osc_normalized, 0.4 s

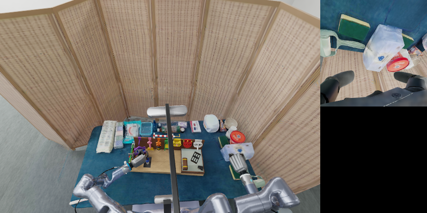R 310 -492 252, 41 -40 -82, 87 45 21, 65, tips -15 87 132, -23 144 135, -28 81 85, -45 82 78, -63 85 72. L 456 176 148, 86 8 -50, 10 -100 0, 85, tips 0 74 139, 11 150 148, 16 84 79, 34 90 74, 51 88 66. Camera -105 22 1252, 69 -2 -73, -5 -100 -2

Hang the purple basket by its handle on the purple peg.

[0.000, 0.000, 0.000, 0.000, 0.000, 0.000, -0.30, 0.000, 0.000, 0.000, 0.000, 0.000, 0.000, 0.000, 0.000, 0.000, 0.000, 0.000, 0.000, 0.000, 0.000, 0.000, 0.067, 0.038, -0.009, 0.003, 0.001, 0.001, 0.23, 0.000, 0.000, 0.000, 0.000, 0.000, 0.000, 0.000, 0.000, 0.000, 0.000, 0.000, 0.000, 0.000, 0.000, 0.000]
